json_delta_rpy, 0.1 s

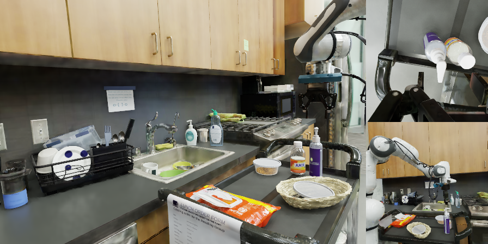R 515 -227 257, 2 2 -100, 85 53 3, 63. Camera -110 636 377, 92 -39 -12, -39 -92 -6

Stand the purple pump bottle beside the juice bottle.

{"arm": {"position": {"x": 0.2, "y": -0.3, "z": 2.1}, "rotation": {"roll": -0.2, "pitch": -0.1, "yaw": -0.3}, "grip": 0.71}}
